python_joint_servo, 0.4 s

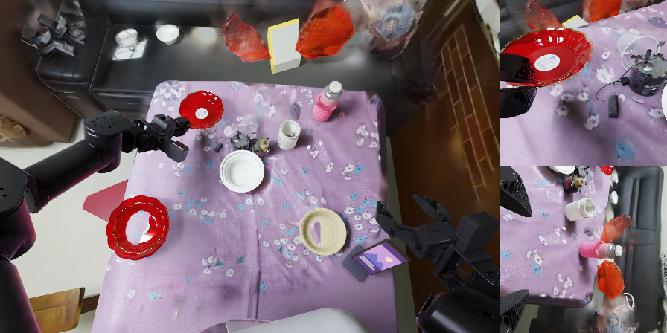R joints 18 -6 -27 -153 19 70 60, 381 -331 244, 79 22 -57, 27 -96 -1, 92. L joints 103 132 69 -65 -3 -8 -13, 625 280 75, 56 -32 -76, -66 38 -65, 2. Camera 208 22 887, 33 3 -94, 9 -100 0
right.servo_j([0.311, -0.105, -0.472, -2.670, 0.331, 1.225, 1.051])
right.gripper.move(0.092)
left.servo_j([1.805, 2.300, 1.204, -1.138, -0.053, -0.137, -0.228])
left.gripper.move(0.002)

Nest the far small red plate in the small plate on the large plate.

left.servo_j([1.777, 2.062, 1.185, -1.270, -0.274, -0.291, -0.149])
left.gripper.move(0.000)
